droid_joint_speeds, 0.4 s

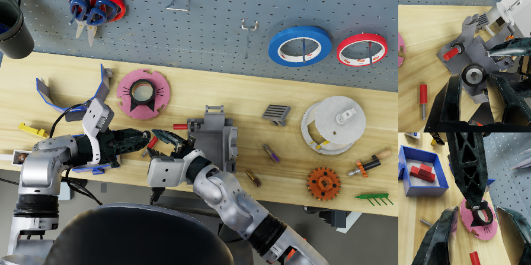R joints -25 -20 51 -2 -23 8 13, 233 86 137, 42 83 -36, 80 -15 58, 37. L joints -10 23 12 -2 -18 49 -60, 239 112 130, 39 -80 -45, -54 -60 59, 23. Camera 105 -19 811, 23 3 -97, 14 -99 0

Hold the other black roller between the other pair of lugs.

[-0.09, 0.13, 0.02, 0.21, 0.00, -0.04, -0.04, 0.54, 0.00, 0.00, 0.00, 0.00, 0.00, 0.00, 0.00, 0.78]
